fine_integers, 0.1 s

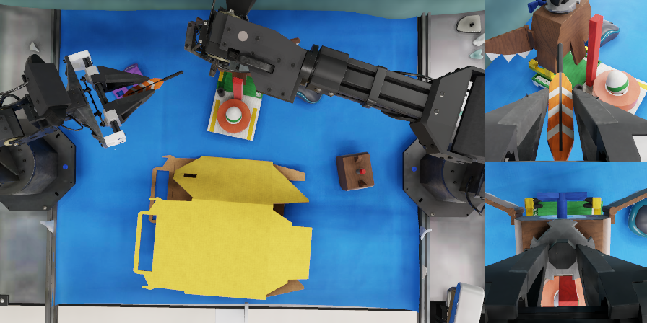R 212 2 181, 30 -8 -95, -20 -98 2, 20. L 139 171 192, 40 -85 -34, -91 -41 -3, 17. Camera 3 -3 722, 2 0 -100, 2 -100 0
21249,175,18141,30348,-2958,4861,1978,13933,17099,19243,18105,-11952,13019,1694

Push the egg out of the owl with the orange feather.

21087,90,18243,30413,-2981,4942,0,13388,16662,18513,18192,-11913,12661,0
